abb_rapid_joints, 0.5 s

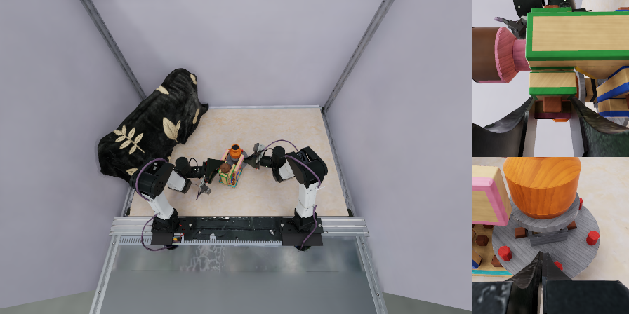R joints 20 114 32 71 -53 -8, 326 -47 72, 29 95 -11, 96 -29 -1, 1. L joints -18 102 18 82 70 93, 265 67 144, 4 -100 0, 0 0 -100, 31. Camera -150 -21 979, 48 2 -88, 1 -100 -2
T_ROB_R: MoveAbsJ [19.9,113.7,32.4,71.5,-52.5,-8.1], vmax, fine, tool0;
T_ROB_R: g_MoveTo 1.5;
T_ROB_L: MoveAbsJ [-17.6,102.4,18.0,81.9,70.3,93.3], vmax, fine, tool0;
T_ROB_L: g_MoveTo 31.1;

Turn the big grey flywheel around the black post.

T_ROB_R: MoveAbsJ [12.2,113.7,32.2,66.4,-76.1,-14.3], vmax, fine, tool0;
T_ROB_R: g_MoveTo 1.9;
T_ROB_L: g_MoveTo 0.0;
